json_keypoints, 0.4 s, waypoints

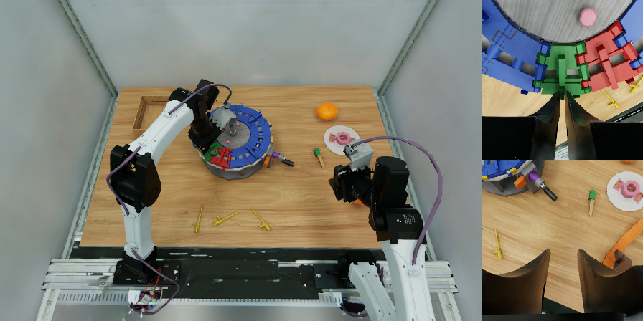R 218 -251 217, 77 33 -54, 40 -92 1, 36. L 372 144 129, 12 -17 -98, -76 -64 2, 6. Camera -142 -3 941, 50 2 -86, 2 -100 -2
{"right": {"points": [125.4, -290.7, 281.9, 207.3, -225.3, 217.1, 229.4, -276.5, 217.5]}, "left": {"points": [357.1, 164.2, 246.1, 361.5, 135.3, 129.0, 381.5, 152.1, 128.5]}}

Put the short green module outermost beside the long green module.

{"right": {"points": [125.5, -290.7, 282.0, 207.3, -225.1, 217.3, 229.6, -276.5, 217.6]}, "left": {"points": [357.2, 164.0, 245.1, 356.6, 130.9, 127.9, 388.4, 157.7, 127.6]}}
